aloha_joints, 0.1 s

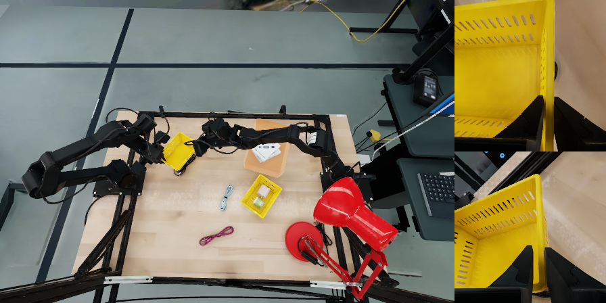R joints -15 132 95 7 -3 34, 162 161 114, 18 85 -49, 73 -45 -51, 6. L joints 44 51 36 -60 21 75, 69 294 118, -9 -43 -90, -84 52 -16, 6. Camera -262 14 928, 42 1 -91, 2 -100 0
[0.776, 0.882, 0.622, -1.040, 0.374, 1.305, 0.08, -0.265, 2.310, 1.664, 0.131, -0.053, 0.595, 0.08]

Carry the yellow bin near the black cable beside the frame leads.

[0.680, 0.856, 0.610, -1.017, 0.351, 1.198, 0.00, -0.250, 2.280, 1.617, 0.154, -0.047, 0.612, 0.00]
